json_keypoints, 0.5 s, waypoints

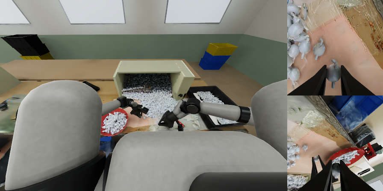R 295 -50 160, -4 58 -81, -81 45 36, 11. L 411 88 54, -20 -34 -92, -88 48 2, 19. Base. Camera 60 59 678, 69 0 -72, 0 -100 0
{"right": {"points": [298.9, -120.3, 257.2, 307.0, -57.4, 154.3, 282.0, -43.4, 165.4]}, "left": {"points": [434.6, 127.9, 165.0, 393.6, 97.0, 54.8, 428.1, 78.3, 54.2]}, "base": [0.0, 0.0, 0.000]}

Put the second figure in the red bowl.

{"right": {"points": [307.0, -112.8, 272.8, 313.0, -47.2, 172.0, 296.5, -38.3, 178.9]}, "left": {"points": [426.6, 133.1, 226.6, 370.0, 51.6, 158.4, 388.2, 43.9, 155.3]}}
